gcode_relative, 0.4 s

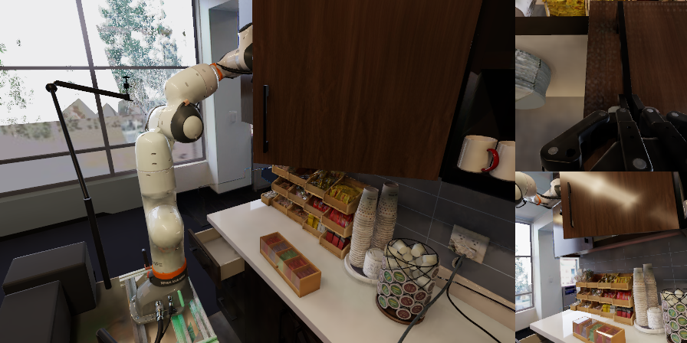R 647 171 821, 70 3 -71, -4 100 0, 10. Camera -129 -869 929, 46 81 -36, 87 -50 0

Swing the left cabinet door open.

G91 G1 X-55.7 Y5.1 Z-0.2 A0.2 B-0.2 C-6.2 S0.3
